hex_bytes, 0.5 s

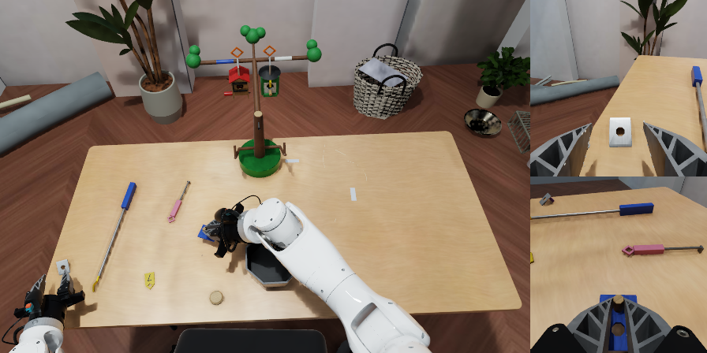R -163 923 472, -76 60 25, 32 0 95, 8. L -525 932 354, -26 32 91, 96 -1 28, 45. Camera 974, -1 82 57, 100 1 0

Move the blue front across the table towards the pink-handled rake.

8BE6B497693C854736FFF800800800800800800710
